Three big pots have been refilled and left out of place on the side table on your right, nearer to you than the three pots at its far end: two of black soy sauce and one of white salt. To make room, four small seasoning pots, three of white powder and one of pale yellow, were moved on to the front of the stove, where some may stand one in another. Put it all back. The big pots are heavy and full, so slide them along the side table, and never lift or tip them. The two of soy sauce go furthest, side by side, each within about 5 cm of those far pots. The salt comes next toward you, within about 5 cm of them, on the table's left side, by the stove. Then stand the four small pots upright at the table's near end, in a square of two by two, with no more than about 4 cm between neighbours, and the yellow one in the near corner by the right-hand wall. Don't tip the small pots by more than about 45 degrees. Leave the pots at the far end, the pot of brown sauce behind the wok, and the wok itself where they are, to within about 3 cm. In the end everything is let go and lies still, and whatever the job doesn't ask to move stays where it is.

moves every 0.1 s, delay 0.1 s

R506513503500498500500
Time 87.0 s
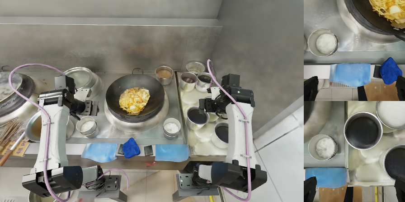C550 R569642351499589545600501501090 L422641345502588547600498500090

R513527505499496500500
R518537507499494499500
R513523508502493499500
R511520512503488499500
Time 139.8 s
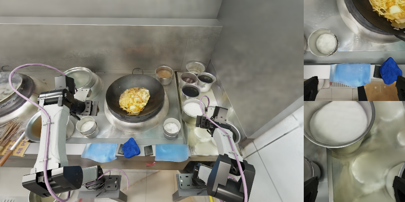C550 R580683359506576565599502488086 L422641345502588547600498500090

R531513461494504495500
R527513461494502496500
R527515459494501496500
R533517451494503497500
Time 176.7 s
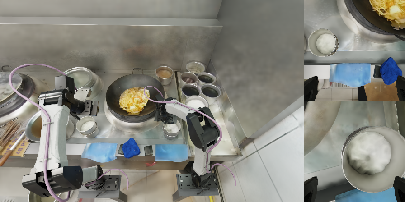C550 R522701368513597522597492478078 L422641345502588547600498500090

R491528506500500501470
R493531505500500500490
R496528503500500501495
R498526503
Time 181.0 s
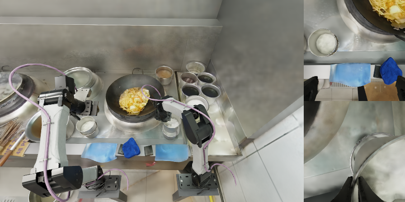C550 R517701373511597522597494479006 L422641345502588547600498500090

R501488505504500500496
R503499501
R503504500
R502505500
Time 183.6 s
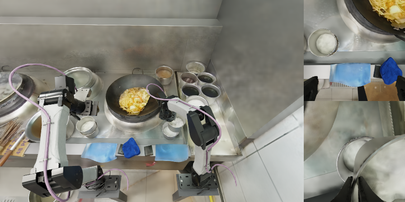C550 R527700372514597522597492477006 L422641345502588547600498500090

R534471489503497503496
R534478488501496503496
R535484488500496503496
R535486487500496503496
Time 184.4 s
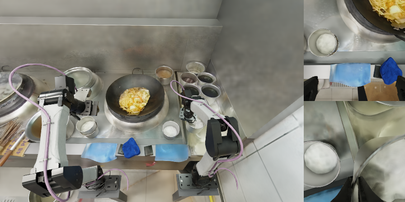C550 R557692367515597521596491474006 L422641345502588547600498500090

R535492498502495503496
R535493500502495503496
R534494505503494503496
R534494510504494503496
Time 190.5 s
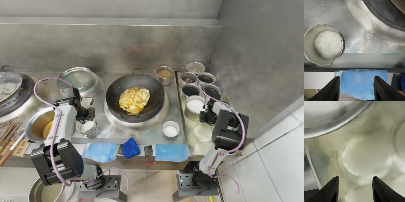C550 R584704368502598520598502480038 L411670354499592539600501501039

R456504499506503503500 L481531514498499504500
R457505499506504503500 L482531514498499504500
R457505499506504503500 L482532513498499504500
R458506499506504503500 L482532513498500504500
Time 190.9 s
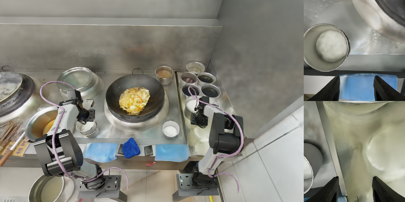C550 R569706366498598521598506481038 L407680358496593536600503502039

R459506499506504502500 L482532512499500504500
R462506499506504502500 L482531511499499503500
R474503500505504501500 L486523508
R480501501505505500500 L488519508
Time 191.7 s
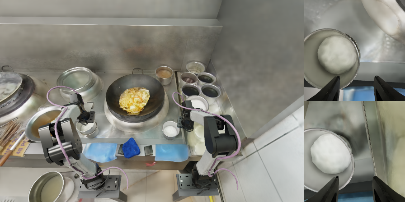C550 R548710364494597523597511480038 L400692363493593535600506502039

R493502499503503498500 L493514501
R494502499503503498500 L494514500
R494503499503502498500 L494514499
R494503498502502498500 L495514499
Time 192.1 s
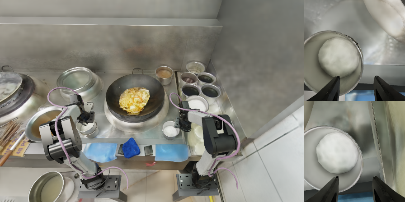C550 R544711363494597524597512479038 L399695365493593536600507502039

R495503499502502498500 L495513499
R498503499502502498500 L496512498
R500503499502502498500 L496510497
R502503499502501498500 L497509497
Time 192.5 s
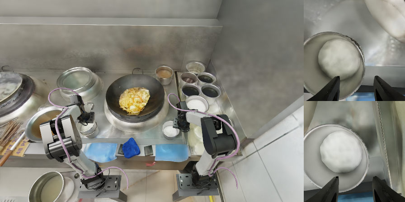C550 R542711363494597525597512479038 L398696365493593536600507502039

R502503498 L497508497
R503503498 L497509496
R503503498 L497508496
R502501499 L497507496
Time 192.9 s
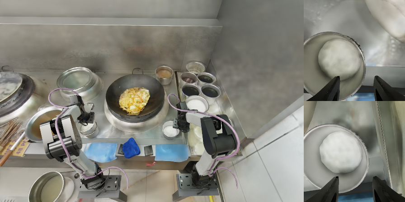C550 R542711363494597525597511479038 L398697365493593536600507502039

L499505498
R500498502 L500502499
R500498502
R500498501
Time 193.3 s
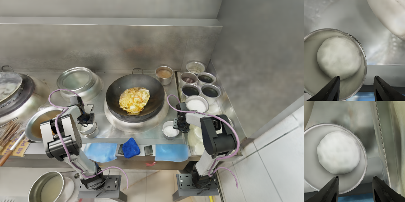C550 R543712363496597526597510478038 L398698364493594534600507502039

hold
hold
hold
hold
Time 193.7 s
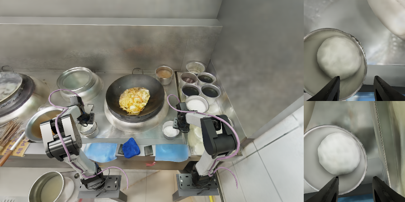C550 R543712363496596527597510478038 L398698364493594534600507502039

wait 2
R506514500 L505511502
R510525500 L509520503501500501500
R511528500 L510522504
R509531503 L508522506
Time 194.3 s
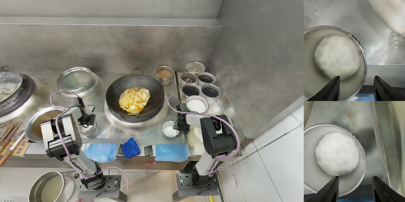C550 R544715362496596527597510478038 L399702363493594533600507502039

R506528506 L503516510503499500500
R503525507 L500514511503498500500
R503520505 L500511508503498500500
R502517504 L501509507
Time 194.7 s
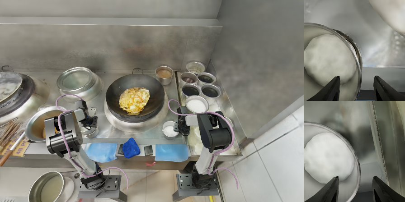C550 R545722363496596526597510478038 L400708364493594533600508501039

R502516504 L501508506
R501517502 L501508506
R502518500 L502509506
R502518500 L502509505
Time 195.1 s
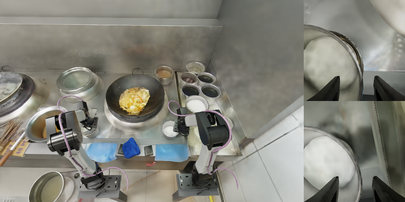C550 R545725364496596528597510478038 L399711365492593535600508502039

R502517500 L502509504
R502516500 L502508504
R502513499 L503505503
R502511498 L503502503
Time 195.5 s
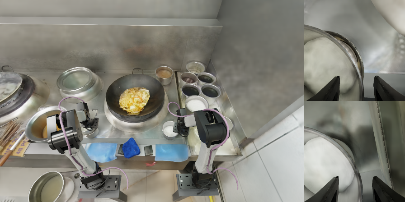C550 R545727365496596528597510478038 L399713366492593535600508502039

R502509498 L503501503
R502509497 L503501502
R502509497497500501500 L503501502
R502509497497500501500 L502501502
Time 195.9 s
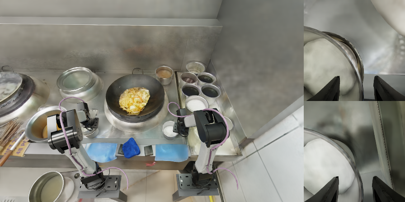C550 R545728365496596529597510478038 L399714366492593535600508502039

R502508497
R501504499
hold
hold
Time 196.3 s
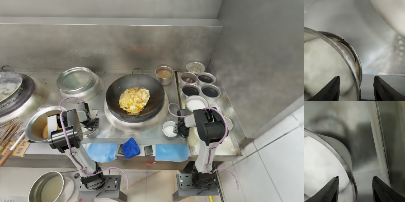C550 R546730364496596526597510478038 L400714366492593535600507503039

hold
hold
R500500501500500499462 L500499501500500500461
R500500501500500499462 L500499501500500500461
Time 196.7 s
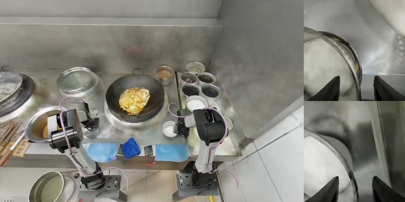C550 R546730364496596526597510478028 L400714366492593535600507503028

R500499501500500500483 L500499501500501500483
L500499500499501500494
L500499500500501500494
L500499500499501500494
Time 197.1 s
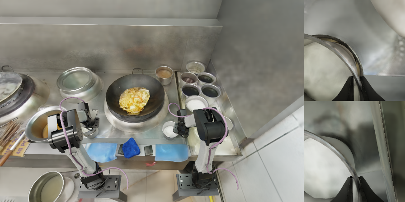C550 R545730364494596526597512478006 L400714366492593535600508504006

R501495501 L498490505502501501494
R501489503501500499496 L496481511503501501494
R501484504 L496471512504501502494
R500478506503500499496 L495462514505501502494
R500471507504500499496 L495454514507500503494
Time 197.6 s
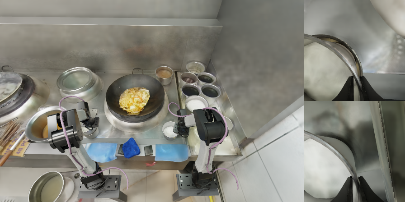C550 R546729364495597524597510478006 L400713366493594533600506503006

R499464509505500500496 L495447514508500503494
R497458513506500502496 L495440514509500504494
R494453518508500503496 L494436514510500504494
R493459520509500504496 L494446515510500504494
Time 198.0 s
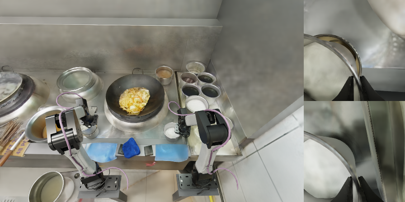C550 R548725361499598520597505478006 L400706366494595530600505503006

R493468519509500504496 L494458514510500504494
R493477515508500504496 L495468512509500504494
R493480514507500504496 L495472511509500504494
R493480516508500504496 L495471513510500504494
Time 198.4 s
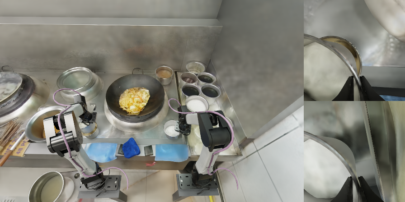C550 R548721362499598521597505478006 L400701366495595530600505503006

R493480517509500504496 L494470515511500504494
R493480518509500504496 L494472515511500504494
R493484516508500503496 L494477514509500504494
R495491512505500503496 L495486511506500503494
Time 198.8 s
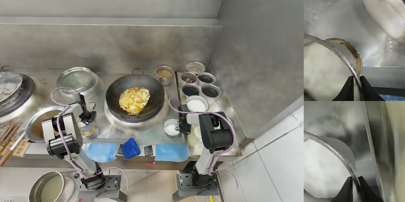C550 R547717364497597525597508479005 L400697368493594534600506503006

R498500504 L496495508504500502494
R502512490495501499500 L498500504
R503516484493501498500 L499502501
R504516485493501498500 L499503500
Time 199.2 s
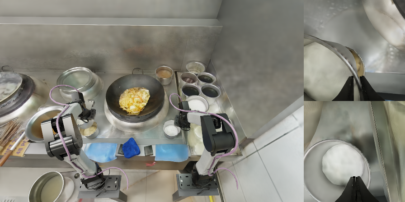C550 R545712370494594534597514480000 L399694370491592539600508504006

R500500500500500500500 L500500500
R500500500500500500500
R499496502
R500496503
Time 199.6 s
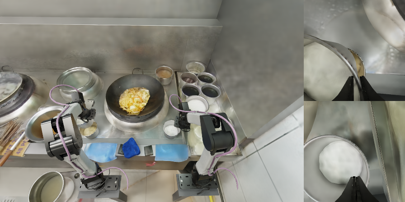C550 R545714368494595532597513479000 L399694370491591539600508504006

R485495503500497497538
R471494503499495494538
R468493504498494493525
R469493505497494490500
R477495503496495488500
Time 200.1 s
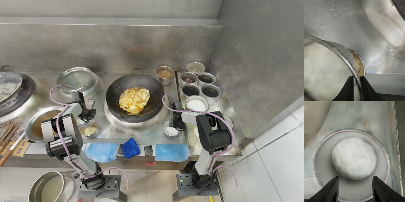C550 R535713368494595530599510487038 L399694371491591539600509503006

R484496501496496488500
R486496499496497490500
R490496499497498491500
R491496500498499493500
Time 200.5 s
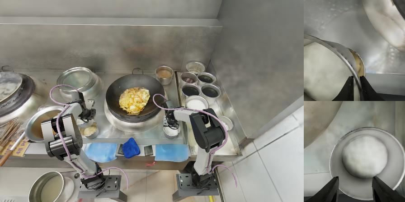C550 R528713368500596527600502492038 L399694370491592539600509504006

R491497500498499494500
R493497500499500495500
R494497502499500495500
R494496502500500495500
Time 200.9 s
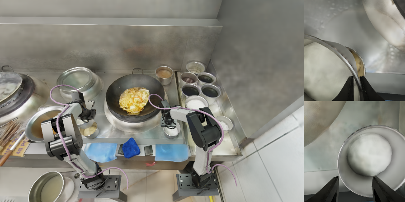C550 R524713368503597525600498494038 L399694370491592539600509504006

R493496502500499495500
R494496502500499495500
R497496502500500496500
R500497502500500496500
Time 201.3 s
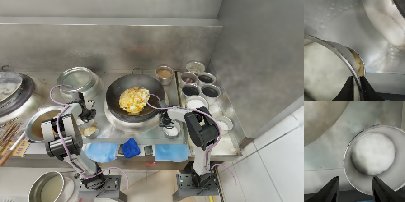C550 R521712368505597525600496496038 L399694370491592539600509504006

R502497502500501497500
R502497502500500497500
R501497503501500497500
R501497503501500497500
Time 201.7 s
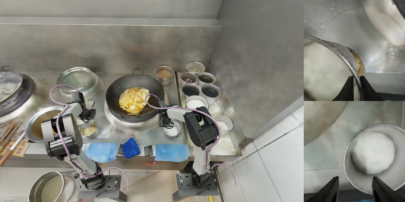C550 R521712367506597524600495495038 L399694370491592539600509504006

R501497503
R501498501
hold
hold
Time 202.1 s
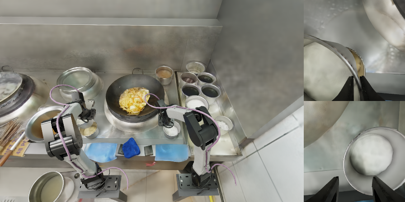C550 R522712368508597525600493495038 L399694370491592539600509504006

hold
hold
hold
R494514502
R490526503
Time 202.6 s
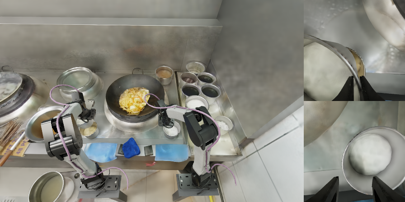C550 R522712368508597525600493495038 L399694370491592539600509504006

R489528504
R492526505
R496521507502501502500
R498520506502501502500
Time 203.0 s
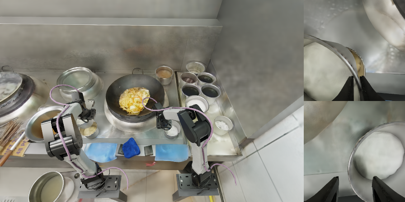C550 R519720368509597523600492496038 L399694370491592539600509504006

R500517503
R501515502
R502513501
R502514500
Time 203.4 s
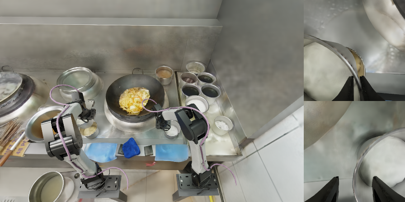C550 R518724370508597524600493496038 L399694370491592539600509504006

R504515498
R504515497
R504515497
R504514497
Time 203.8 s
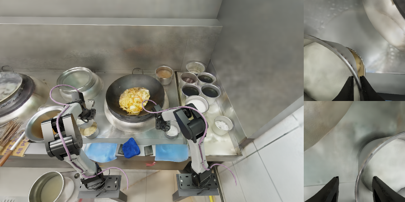C550 R518727370508597525600493496038 L399694370491592539600509504006

R504511497
R504508497
R504506497
R504505497
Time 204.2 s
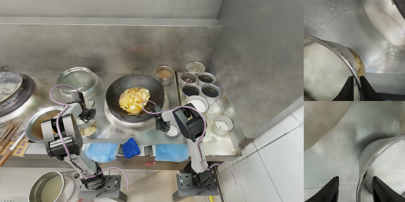C550 R518729371508597525600493496038 L399694370491592539600509504006

R504505496
R504506496
R504505496
R503503498
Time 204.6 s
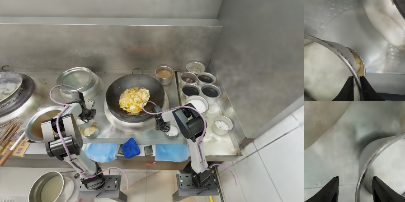C550 R518730370508597525600493496038 L399694370491592539600509504006

R502501500
hold
hold
hold
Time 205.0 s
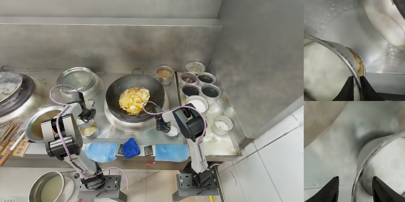C550 R519730370508597524600493495038 L399694370491592539600509504006

hold
R499500499500499500463
R500500499500500500463
R500500499500500500483
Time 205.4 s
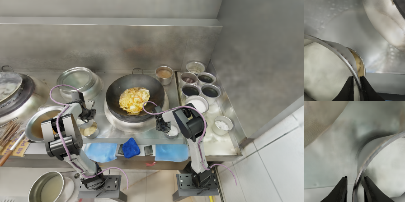C550 R519730370508597524600493495012 L399694370491592539600509504006

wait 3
R497489501
R496478503502500501496
R496462503
R495447504
R496449507504500501496
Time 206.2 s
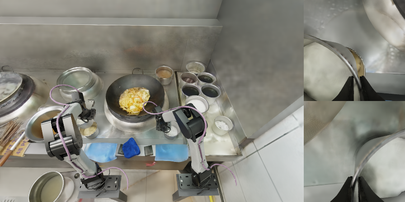C550 R519729368508597522600493496006 L399694370491592539600509504006

R497454514506500500496
R497465516508500500496
R498472514507500500496
R498474513507500499496
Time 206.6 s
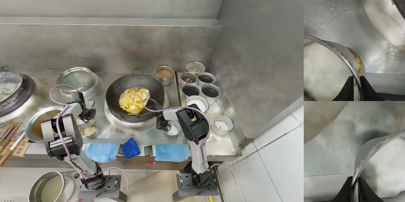C550 R518723367506598520600494496006 L399694370491592539600509504006

R498474514507500499496
R498476514507500499496
R499481513507501499496
R501489509505501499496
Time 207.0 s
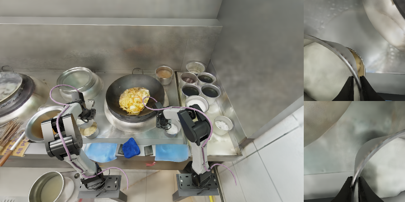C550 R518719369506597522600495496006 L399694370491592539600509504006

R502498504
R502502501
R501503500
R500503500
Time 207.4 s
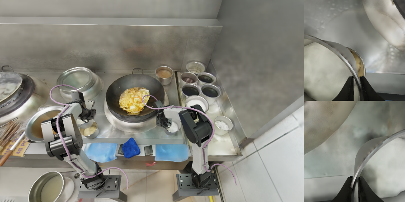C550 R518716371507596526600494495006 L399694370491592539600509504006

R500503500
R500503500
R500503500
R500503500
R500502500
R500502500
R500502500
R501495499 L512497493
R503487497 L525495485501501499494
R504480496 L536492477
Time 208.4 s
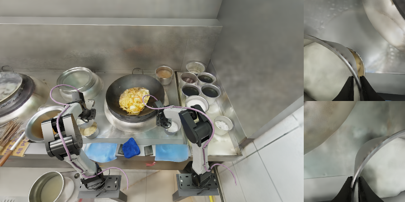C550 R518716371507596526600494495006 L400693370491592539600509503006

R504479497 L531494476
R505472497 L528495476499500500494
R506468498 L527497475498500500494
R509466497 L532499469497501501494
